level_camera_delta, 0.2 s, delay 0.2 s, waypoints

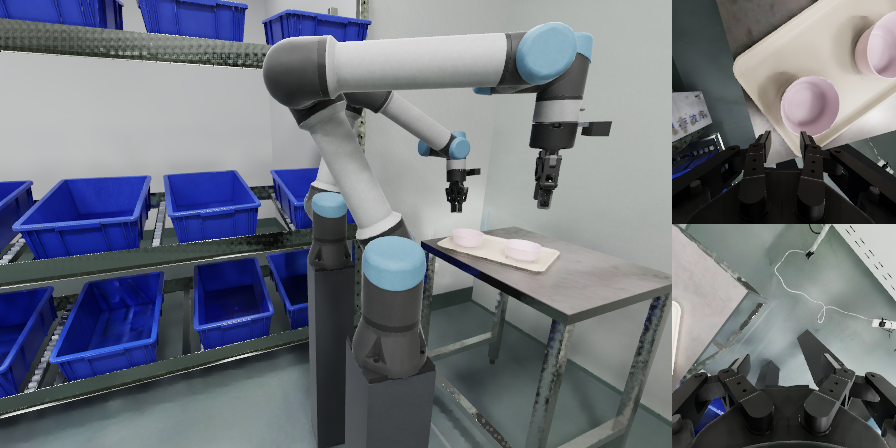R 426 141 652, 1 100 0, -45 1 -89, 85. L 490 305 1272, 4 98 -19, 18 -19 -97, 36. Camera 445, 0 28 96, 100 0 0

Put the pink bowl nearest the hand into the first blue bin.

R500500500 L511521505499497501501
